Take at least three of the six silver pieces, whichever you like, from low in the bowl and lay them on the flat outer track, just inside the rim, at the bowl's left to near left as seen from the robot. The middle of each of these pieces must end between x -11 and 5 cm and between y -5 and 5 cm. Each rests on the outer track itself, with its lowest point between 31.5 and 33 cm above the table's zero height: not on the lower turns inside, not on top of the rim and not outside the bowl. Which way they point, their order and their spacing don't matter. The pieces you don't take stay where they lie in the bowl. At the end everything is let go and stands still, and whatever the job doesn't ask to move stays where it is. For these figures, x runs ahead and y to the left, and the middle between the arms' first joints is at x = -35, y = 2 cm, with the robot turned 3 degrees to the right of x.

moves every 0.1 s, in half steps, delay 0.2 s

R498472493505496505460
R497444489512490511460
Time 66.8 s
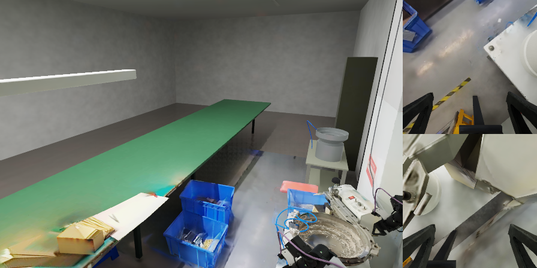C518 R744732544480588544589498545090 L593731466477587544589501545090

R477404478520482517460
R460382469526476521467
R424386458525472525477
R402398453524470529493
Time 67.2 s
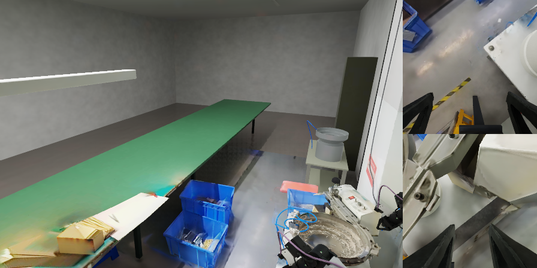C518 R743719543475582552587495549025 L593731466477587544589501545090

R394432455513472524500
R389446456508474518500
R395452459507480514500
R400466465503484511500
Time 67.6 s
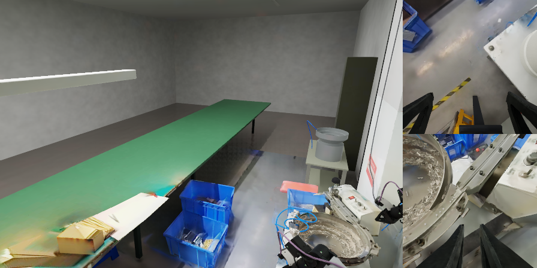C518 R730708539461574555580497560018 L593731466477587544589501545090

R405478468501488511500
R411486476502490507500
R419504484501492504500
R422516491500494500500
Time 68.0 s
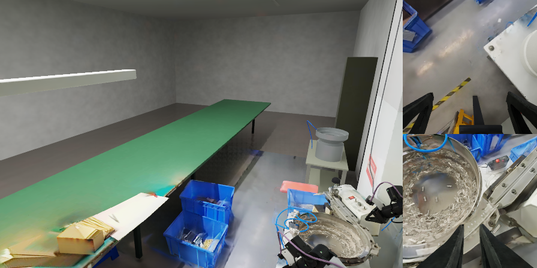C518 R713705534452572550572500570018 L593731466477587544589501545090

R424524498500494498500
R427528502501494496500
R433532504501496496500
R437536505500496494500
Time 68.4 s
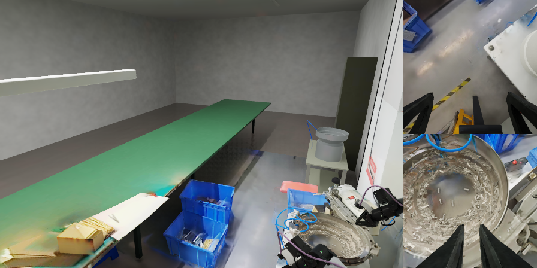C518 R697712531449575542564501576018 L593731466477587544589501545090

R440544508498494491500
R444550511497494489500
R447558514495494488500
R461546515494496490500
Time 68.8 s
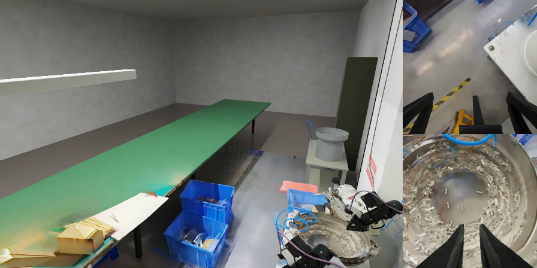C518 R689718530451579537560500580018 L593731466477587544589501545090

R470538513496496493500
R474530512498496493500
R474530506498496493500
R476532504498496493500
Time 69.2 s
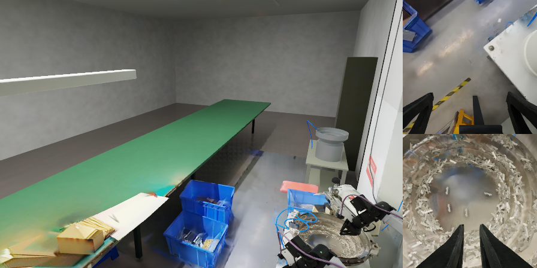C518 R683726531454583532557500582018 L593731466477587544589501545090

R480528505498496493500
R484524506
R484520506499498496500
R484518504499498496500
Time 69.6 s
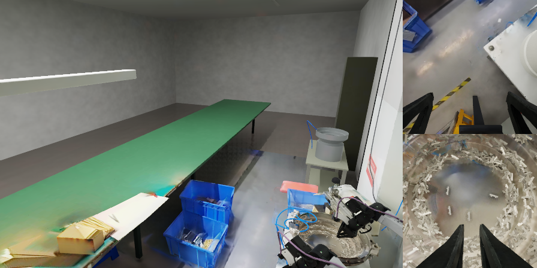C518 R681730532456585529555500584018 L593731466477587544589501545090

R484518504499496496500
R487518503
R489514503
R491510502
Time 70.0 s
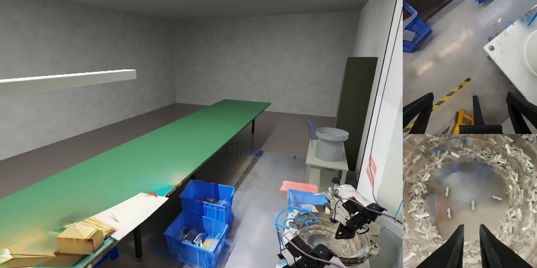C518 R679732532458586528554499584018 L593731466477587544589501545090

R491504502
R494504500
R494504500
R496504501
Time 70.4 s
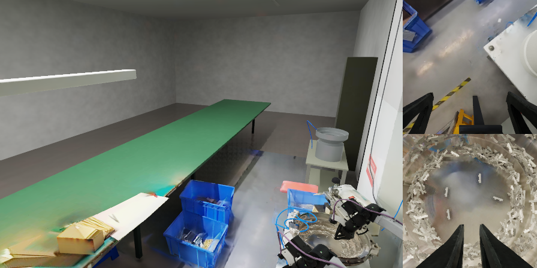C518 R679733532458586528554499584018 L593731466477587544589501545090

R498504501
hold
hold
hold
